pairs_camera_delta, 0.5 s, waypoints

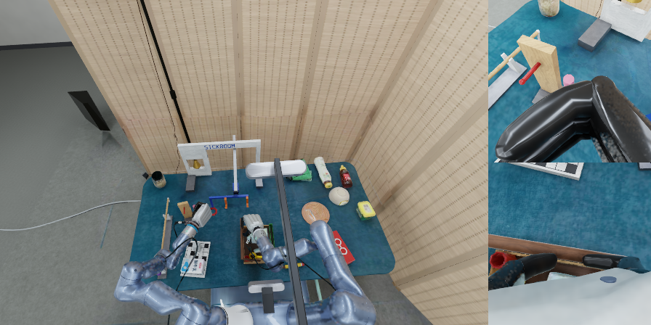R -4 342 1158, -54 60 59, -19 -77 61, 26, tips -6 96 115, -23 115 143, -25 79 89, -39 79 74, -58 82 68. L -241 245 1199, -42 0 91, 78 -51 36, 25, tips 3 96 120, 24 117 143, 24 77 86, 39 75 74, 56 75 66. Camera 1249, -3 -62 -79

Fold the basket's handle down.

R: position x=-13 y=+16 z=+16 rotation rx=-0.1 ry=-0.1 rz=-0.2 grip=+6 thumb thumb_x=+0 thumb_y=+0 thumb_z=-1 index index_x=+0 index_y=-1 index_z=+0 | L: position x=+0 y=+0 z=+0 rotation rx=+0.1 ry=-0.1 rz=-0.1 grip=+8 thumb thumb_x=+0 thumb_y=+0 thumb_z=+0 index index_x=+0 index_y=+0 index_z=+0
